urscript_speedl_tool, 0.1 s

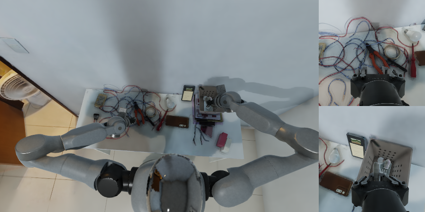R 329 1075 455, -8 93 36, 98 0 22, 18. L -183 1128 369, 12 88 45, 97 -1 -24, 47. Camera 1255, 0 93 37, 100 0 0

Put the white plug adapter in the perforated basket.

speedl(in_tool([-0.048, -0.002, 0.175, 0.00, 0.01, -0.03]), a=5) # right
rq_move(247) # right
speedl(in_tool([0.000, 0.000, 0.000, 0.00, 0.00, 0.00]), a=5) # left
rq_move(136) # left
